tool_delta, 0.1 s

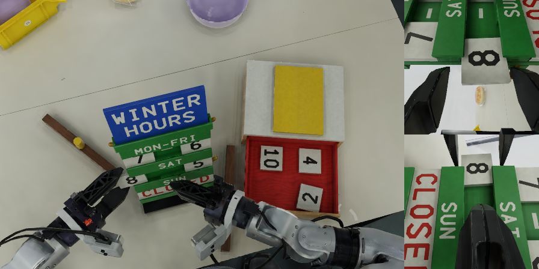R -42 790 171, -91 13 39, -5 -98 21, 0. L -135 794 181, 69 11 71, 3 98 -18, 58. Camera 939, 0 95 31, 100 0 0

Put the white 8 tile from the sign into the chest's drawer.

R500500500500500500500 L501503502499500500460
